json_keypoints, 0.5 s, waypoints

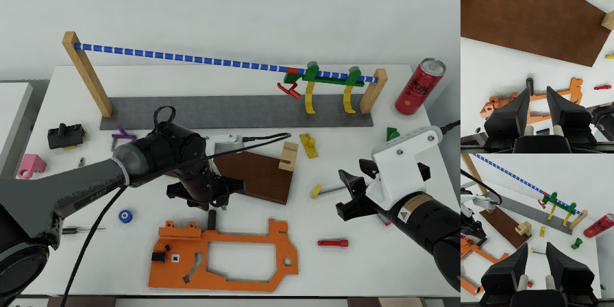R 249 -201 203, 76 26 -60, 41 -91 12, 31. L 251 36 64, -2 -19 -98, -3 -98 19, 29. Camera -4 -7 705, 50 2 -87, 1 -100 -1
{"right": {"points": [158.7, -232.6, 275.4, 238.9, -178.1, 200.2, 259.7, -224.4, 206.3]}, "left": {"points": [253.8, 59.1, 181.7, 250.5, 11.9, 68.7, 252.0, 60.1, 59.2]}}

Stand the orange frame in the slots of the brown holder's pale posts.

{"right": {"points": [158.7, -232.6, 275.4, 239.2, -178.7, 200.3, 259.4, -223.8, 206.2]}, "left": {"points": [247.0, 63.8, 176.5, 235.5, 22.2, 61.9, 236.3, 71.6, 54.7]}}
